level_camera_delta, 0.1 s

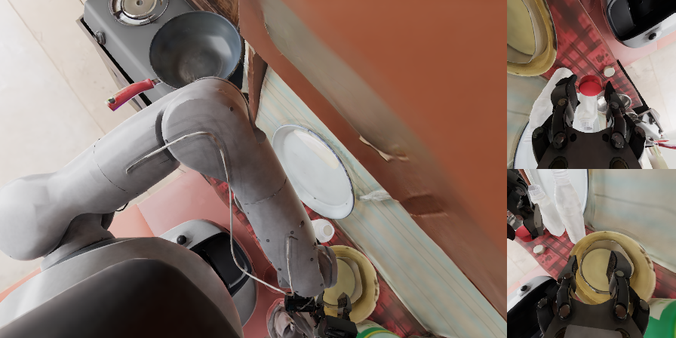R 215 746 -156, 25 33 91, 97 0 -26, 55. L 94 738 -58, 0 100 0, -100 0 1, 46. Camera 875, 0 97 25, 100 0 0

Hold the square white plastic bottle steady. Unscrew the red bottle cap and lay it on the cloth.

R502501495500500500499 L499536499500500501455
